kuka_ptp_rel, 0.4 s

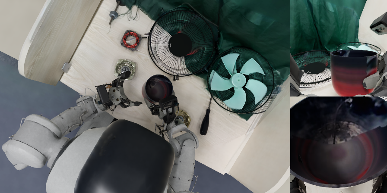R joints -110 -80 76 -111 -76 -33 19, 305 -4 104, 56 77 -29, 72 -63 -27, 109. L joints 109 -72 -66 -91 91 -13 57, 283 79 192, 69 -60 42, -67 -75 3, 120. Camera 218 6 1387, 4 2 -100, 45 -89 0

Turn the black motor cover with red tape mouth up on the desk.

R: PTP_REL {A1 -1.29, A2 2.62, A3 -3.77, A4 1.13, A5 -16.45, A6 5.67, A7 -11.83}
R: GRIP(69.3)
L: GRIP(120.2)
